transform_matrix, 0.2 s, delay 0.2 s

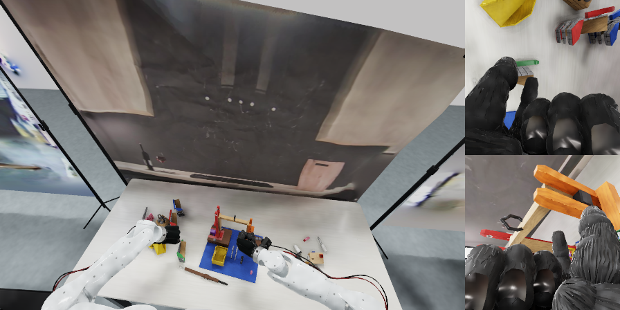R 443 -100 238, 80 -18 -57, -23 -97 -2, 30, tips -7 -120 184, -11 -167 184, -4 -125 121, 9 -127 110, 20 -126 101. L 412 297 161, -12 30 -95, 62 -72 -30, 20, tips 5 125 184, -1 163 183, 1 125 124, 13 124 111, 23 124 101. Camera -57 -39 1274, 71 3 -71, 5 -100 1
right matrix: 0.552 -0.229 0.802 0.443 -0.146 -0.973 -0.177 -0.100 0.821 -0.019 -0.571 0.238; gripper: 0.030; thumb: -0.007 -0.120 0.184; index: -0.011 -0.167 0.184; middle: -0.004 -0.125 0.121; ring: 0.009 -0.127 0.110; little: 0.020 -0.126 0.101
left matrix: 0.772 0.624 -0.122 0.412 0.628 -0.720 0.296 0.297 0.097 -0.305 -0.947 0.161; gripper: 0.020; thumb: 0.005 0.125 0.184; index: -0.001 0.163 0.183; middle: 0.001 0.125 0.124; ring: 0.013 0.124 0.111; little: 0.023 0.124 0.101

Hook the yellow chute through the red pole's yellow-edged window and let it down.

right matrix: 0.552 -0.230 0.801 0.443 -0.146 -0.973 -0.178 -0.100 0.821 -0.018 -0.571 0.238; gripper: 0.034; thumb: -0.006 -0.121 0.184; little: 0.020 -0.126 0.100
left matrix: 0.800 0.578 -0.162 0.417 0.590 -0.705 0.394 0.338 0.114 -0.410 -0.905 0.116; gripper: 0.018
